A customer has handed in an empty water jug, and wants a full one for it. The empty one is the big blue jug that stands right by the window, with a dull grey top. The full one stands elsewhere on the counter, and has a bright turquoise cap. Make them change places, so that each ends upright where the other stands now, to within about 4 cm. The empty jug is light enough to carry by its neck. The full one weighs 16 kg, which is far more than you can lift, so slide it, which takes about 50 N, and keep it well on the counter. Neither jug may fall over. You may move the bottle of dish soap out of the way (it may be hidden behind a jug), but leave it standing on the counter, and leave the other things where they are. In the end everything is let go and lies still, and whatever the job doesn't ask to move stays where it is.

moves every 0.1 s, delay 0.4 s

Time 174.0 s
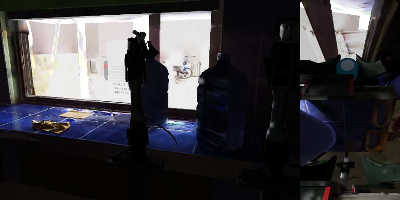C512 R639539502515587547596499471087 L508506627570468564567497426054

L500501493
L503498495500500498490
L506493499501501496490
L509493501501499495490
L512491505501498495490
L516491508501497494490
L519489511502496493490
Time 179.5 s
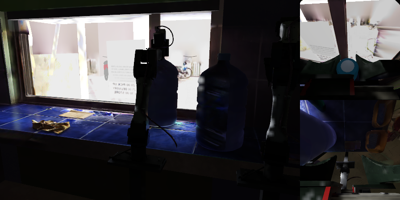C512 R639539502515587547596499471087 L516506630509482598600498491054

L500489491506502502490
L500489492505502502490
L500489492504502502490
L500489492504502502490
L500486495504501502490
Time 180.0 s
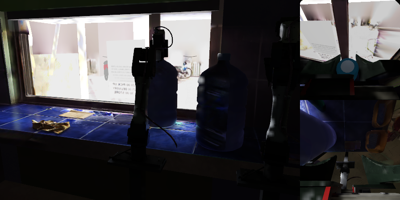C512 R639539502515587547596499471087 L514507626508480598600498492054

L500483498504500502490
L502483495505506502514
L504482493506511502514
L508482491508519502512
L509485490508524501500
L507489489507526499500
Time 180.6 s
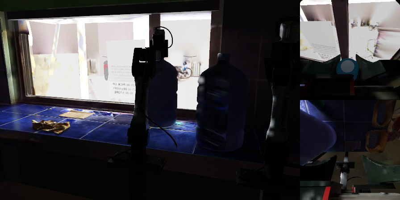C512 R639539502515587547596499471087 L514507626508480598600498492054

L506491489507527498500
L505493489507527498500
L509502491503528499500
L515512492500530499500
L515513493499531498500
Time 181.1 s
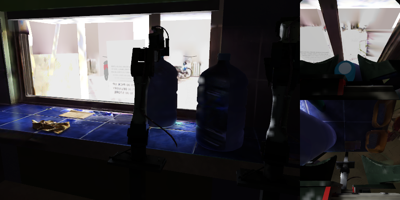C512 R639539502515587547596499471087 L518502625529472591595499469068

L512506490500530498500
L511503489500529498500
L510503492499522498500
L509504495498516498500
L507504500497510499500
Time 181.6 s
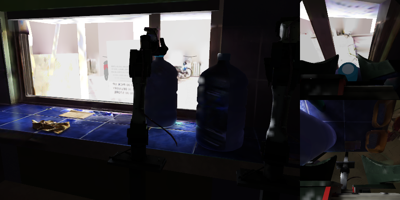C512 R639539502515587547596499471087 L519500623555462574581501441068

L505503503497506499500
L504502504498502499500
L502502505
L502502505499499499460
L502502505500499499460
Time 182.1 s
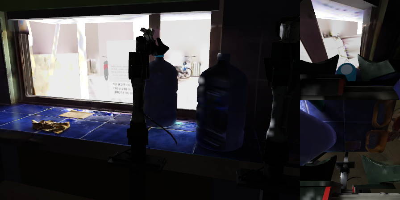C512 R639539502515587547596499471087 L521499620570460559565501424068

L505503504499500499460
L505504503499501499460
L505504503499501499460
L505504503
L505504503
